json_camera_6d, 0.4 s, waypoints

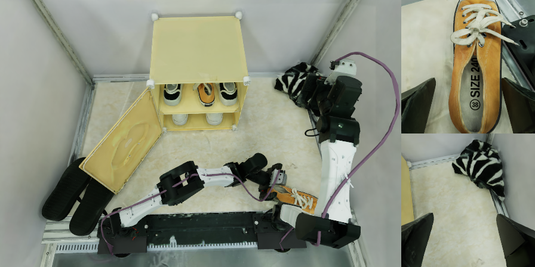R 387 -137 776, 21 -63 75, 97 21 -10, 85. L 325 230 959, 91 41 10, -33 84 -43, 85. Camera 996, 0 -47 -88
{"right": {"position": [0.387, -0.137, 0.776], "rotation": [0.091, -0.750, -0.655, 0.973, 0.208, -0.103], "gripper": 0.085}, "left": {"position": [0.325, 0.230, 0.959], "rotation": [0.259, -0.359, -0.896, -0.331, 0.839, -0.432], "gripper": 0.085}}

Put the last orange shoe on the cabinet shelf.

{"right": {"position": [0.387, -0.137, 0.776], "rotation": [0.091, -0.750, -0.655, 0.973, 0.208, -0.103], "gripper": 0.086}, "left": {"position": [0.323, 0.248, 0.969], "rotation": [0.270, -0.367, -0.890, -0.389, 0.804, -0.450], "gripper": 0.045}}
